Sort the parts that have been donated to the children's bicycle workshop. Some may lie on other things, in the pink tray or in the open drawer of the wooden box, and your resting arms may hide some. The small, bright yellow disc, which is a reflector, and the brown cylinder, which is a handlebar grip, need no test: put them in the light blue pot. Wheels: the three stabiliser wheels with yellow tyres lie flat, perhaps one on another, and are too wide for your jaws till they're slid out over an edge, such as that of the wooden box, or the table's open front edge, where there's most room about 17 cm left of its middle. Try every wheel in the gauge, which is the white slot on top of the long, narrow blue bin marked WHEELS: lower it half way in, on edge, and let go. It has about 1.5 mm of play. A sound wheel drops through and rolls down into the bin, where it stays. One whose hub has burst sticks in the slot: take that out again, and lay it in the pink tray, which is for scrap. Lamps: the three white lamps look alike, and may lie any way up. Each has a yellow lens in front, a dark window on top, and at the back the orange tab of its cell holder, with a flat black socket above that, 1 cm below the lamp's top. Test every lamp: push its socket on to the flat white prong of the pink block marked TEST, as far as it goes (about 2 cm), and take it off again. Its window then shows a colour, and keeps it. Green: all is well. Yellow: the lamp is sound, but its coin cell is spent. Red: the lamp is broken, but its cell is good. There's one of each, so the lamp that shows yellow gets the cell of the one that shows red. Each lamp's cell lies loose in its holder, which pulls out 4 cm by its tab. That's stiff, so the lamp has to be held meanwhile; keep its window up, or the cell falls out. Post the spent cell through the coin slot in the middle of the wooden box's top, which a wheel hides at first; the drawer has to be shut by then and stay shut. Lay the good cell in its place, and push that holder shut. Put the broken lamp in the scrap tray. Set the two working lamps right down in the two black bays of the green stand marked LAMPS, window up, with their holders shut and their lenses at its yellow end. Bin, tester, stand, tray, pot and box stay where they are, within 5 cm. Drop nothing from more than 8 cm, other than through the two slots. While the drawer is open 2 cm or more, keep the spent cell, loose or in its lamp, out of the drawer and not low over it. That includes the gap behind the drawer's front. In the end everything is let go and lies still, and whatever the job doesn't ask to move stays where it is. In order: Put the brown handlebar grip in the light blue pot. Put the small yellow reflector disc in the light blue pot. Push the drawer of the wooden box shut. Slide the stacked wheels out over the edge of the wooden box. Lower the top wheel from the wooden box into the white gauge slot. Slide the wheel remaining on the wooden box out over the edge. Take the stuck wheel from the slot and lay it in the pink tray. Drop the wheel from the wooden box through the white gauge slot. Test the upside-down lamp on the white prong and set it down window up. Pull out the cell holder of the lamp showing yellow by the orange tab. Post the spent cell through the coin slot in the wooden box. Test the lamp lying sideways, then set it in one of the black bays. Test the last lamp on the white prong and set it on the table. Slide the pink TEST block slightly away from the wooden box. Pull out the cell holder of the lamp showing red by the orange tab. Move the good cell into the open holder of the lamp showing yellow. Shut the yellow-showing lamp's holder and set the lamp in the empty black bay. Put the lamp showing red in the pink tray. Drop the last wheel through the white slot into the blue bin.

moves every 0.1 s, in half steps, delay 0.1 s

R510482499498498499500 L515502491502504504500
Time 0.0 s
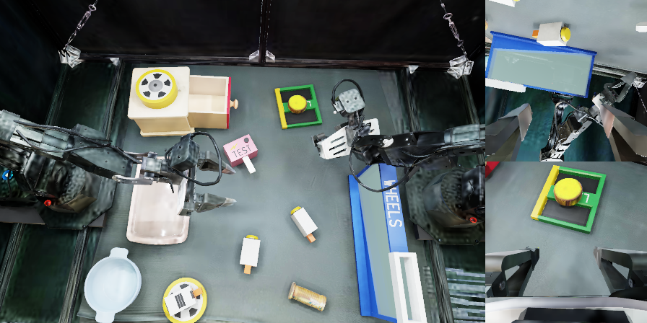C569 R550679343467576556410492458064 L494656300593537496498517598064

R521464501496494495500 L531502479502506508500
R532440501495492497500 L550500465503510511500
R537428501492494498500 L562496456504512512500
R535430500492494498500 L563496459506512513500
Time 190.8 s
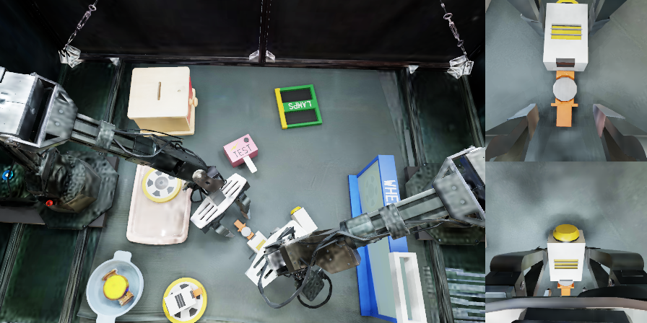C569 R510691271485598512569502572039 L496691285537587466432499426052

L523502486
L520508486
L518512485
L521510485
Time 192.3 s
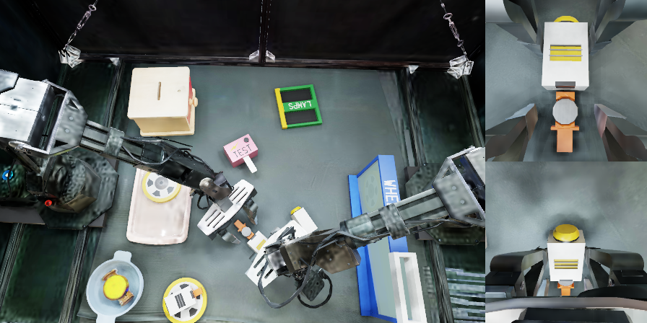C569 R511691271485598512569502572039 L500692282537586466432501427053

hold
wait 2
L501502498497500501460
L501500498497500501460
L500500500500500500460
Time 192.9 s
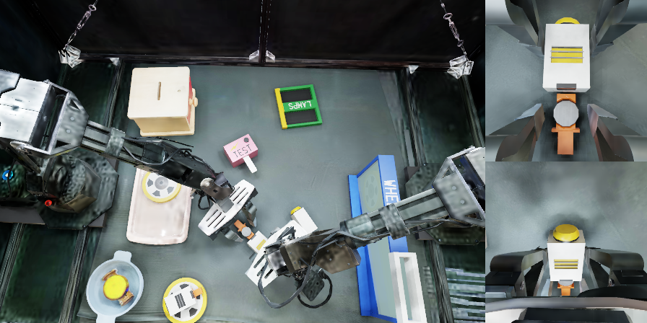C569 R511691271485598512569502572039 L501692281537586466432500427032

L500498500500500500477
L500500500500500500477
L499500502500500500477
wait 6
L499484502
L497468501
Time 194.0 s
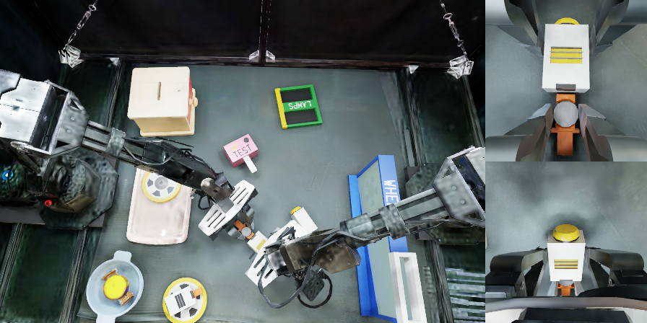C569 R511691271485598512569502572039 L501692281537586466432500427023

L484440514
L472416527
L464414544508510491490
L461424556514520485490
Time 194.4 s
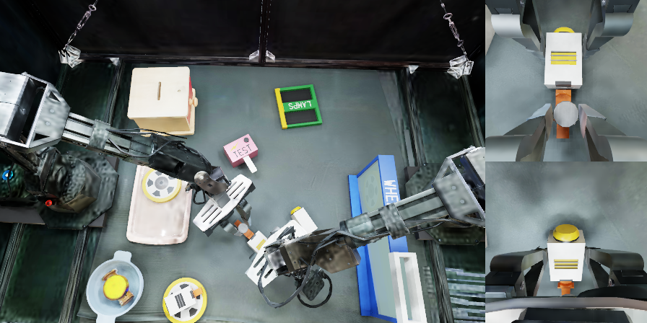C569 R511691271485598512569502572039 L498683283537586465431500428023

L460440558517528480490
L463450560520530479490
L465454558520530479490
L466456556520530479490
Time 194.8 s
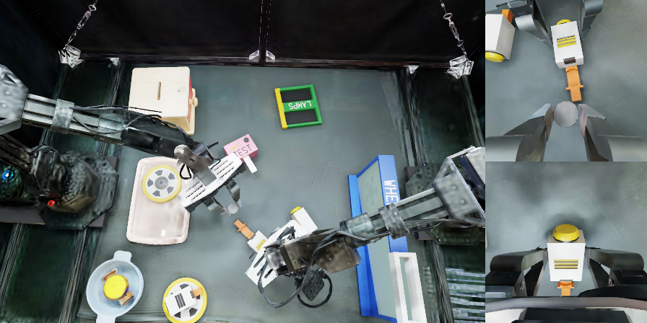C569 R511691271485598512569502572039 L492673293541585467420516442023

L466456556520530479490
L467456555520530479490
L467460555520530479490
L467460555520530479490
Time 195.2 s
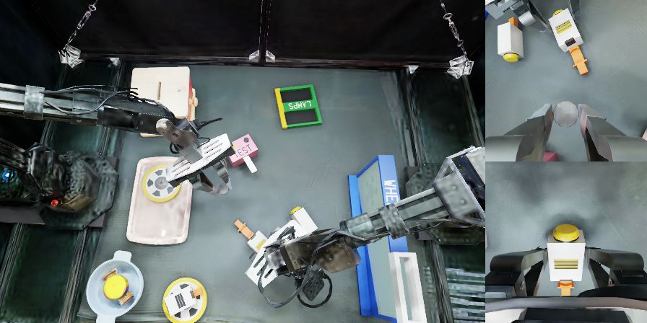C569 R511691271485598512569502572039 L487665302545584469413533463023

L467464555521530480490
L467466555521530480490
L468472553523528481490
L468476553526526481490
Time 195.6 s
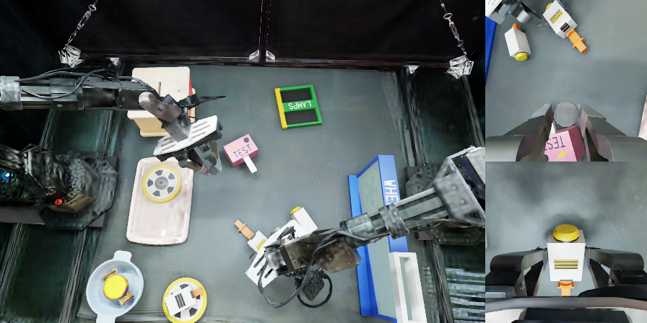C569 R511691271485598512569502572039 L482659312549582470413547487023

L469478551528526482490
L468482548529526483490
L468486548530526486490
L470490549533524485490
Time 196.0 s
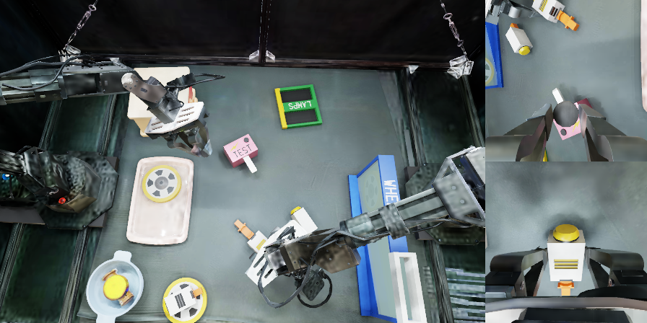C569 R511691271485598512569502572039 L477655320553581475419557511023

L470492549533522485490
L470494549534522486490
L472496549534520486490
L472498549534520486490
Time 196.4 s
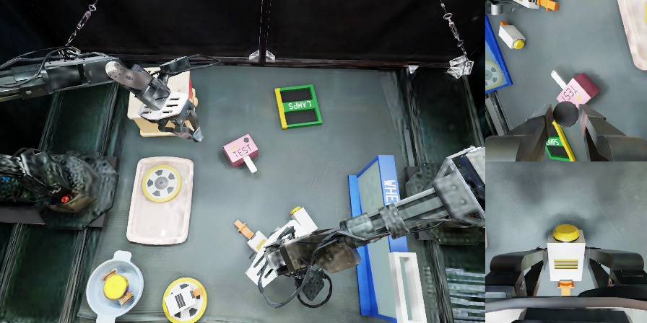C569 R511691271485598512569502572039 L472654329557580482428560536023

L474500547535520484490
L475500548535518484490
L474502550534518486490
L472500549534518486490
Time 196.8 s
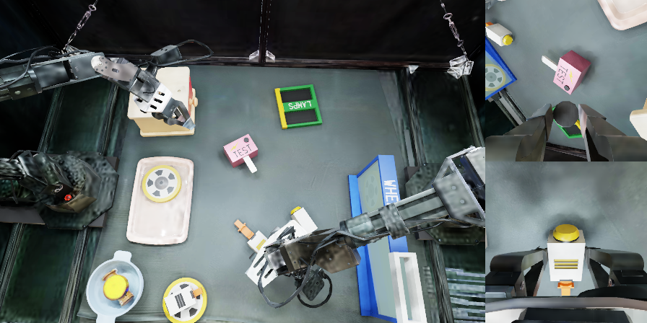C569 R511691271485598512569502572039 L468653336563577491441555559023

L472500549534518486490
L474500547534518486490
L475502545533518485490
L475500545533518485490
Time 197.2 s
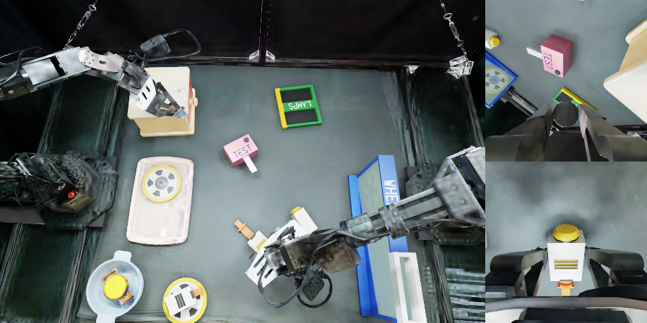C569 R511691271485598512569502572039 L463653344569572498456544578023

L474500547531518484490
L475500545531518484490
L475504545530518486490
L476506544529518487490
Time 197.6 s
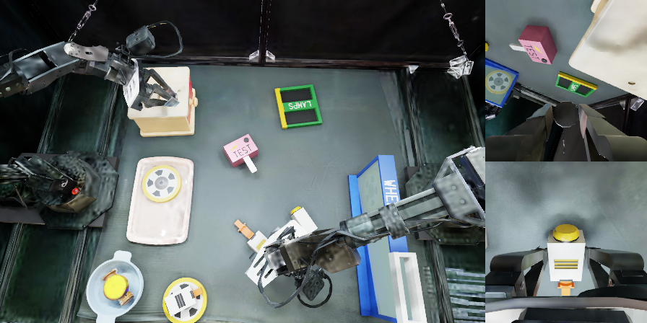C569 R511691271485598512569502572039 L459652353576565504472528592023

L476506544529518487490
L476506544528518484490
L469512542528518484490
L467518538523516486490
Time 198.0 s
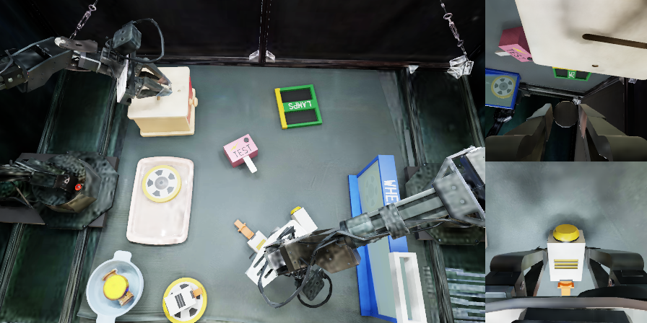C569 R511691271485598512569502572039 L455652360582557506488508599023

L474518527513510489490
L480522514504504493490
L482524503
L483526501
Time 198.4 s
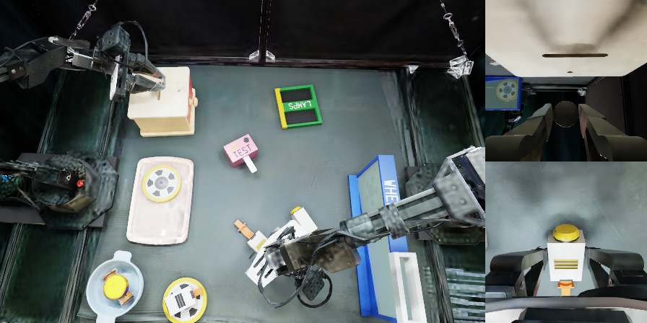C569 R511691271485598512569502572039 L450655365585552506495497600023

L484524500
L487520499497500498490
L492514498
L491514499
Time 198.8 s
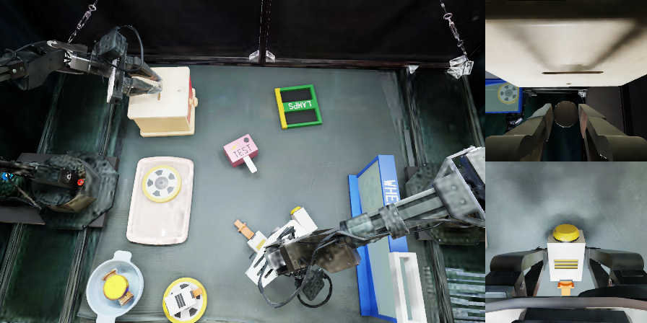C569 R511691271485598512569502572039 L448657365585552505496497600023

L491518499
L489520498
L491516499
L495512497
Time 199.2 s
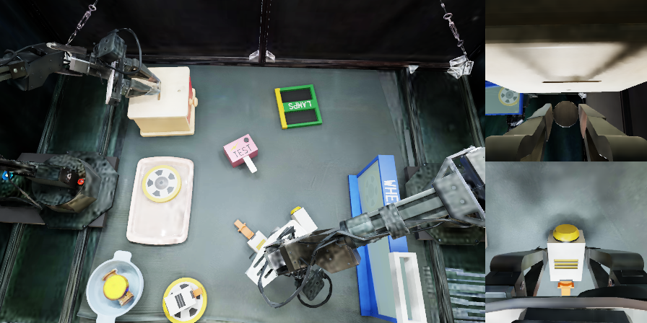C569 R511691271485598512569502572039 L446659365585552505496497600023

L497506498
L499504497
L499506497
L499506497
L499506497
L499506497
L499506497
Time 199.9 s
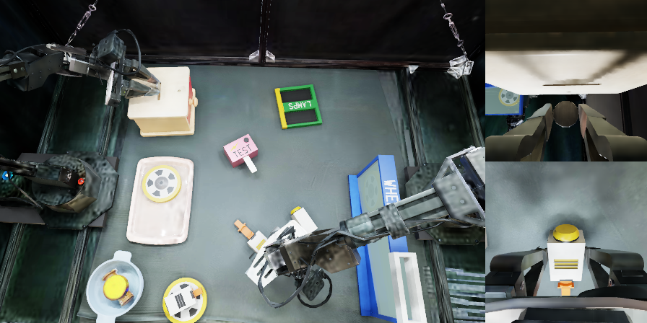C569 R511691271485598512569502572039 L446660365585552505496497600023

hold
hold
hold
hold
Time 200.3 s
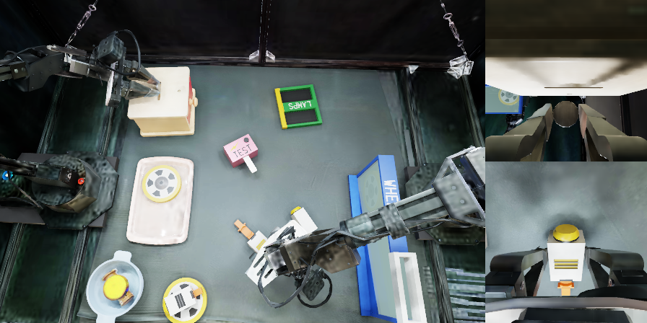C569 R511691271485598512569502572039 L446660365586551505495499600023

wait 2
L504504500
L507506500
L507510500
L507512500
L505514499
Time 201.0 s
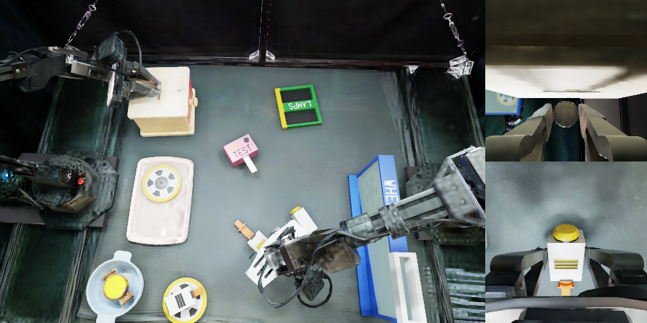C569 R511691271485598512569502572039 L446662365586551505494499600023

L504516498
L504510498
L504504498
L502502497
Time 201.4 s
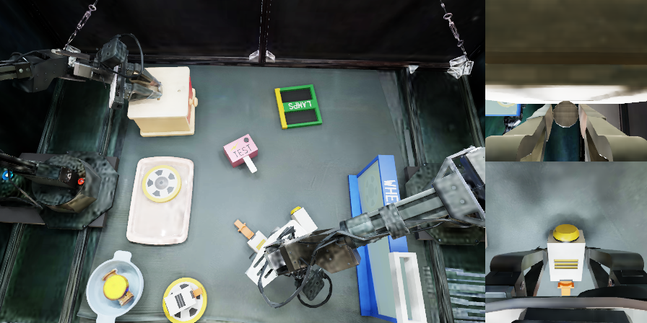C569 R511691271485598512569502572039 L446663365586551505494499600023

L502502497
L502502497
L503502495
L503502495
L502502497
L502502497
L502502497
L502502497
L502502497
L502502497
L502502497
L502502497
L500502496
L498502496
L495502497
L495502497
L492502498
L490502496
L489500498
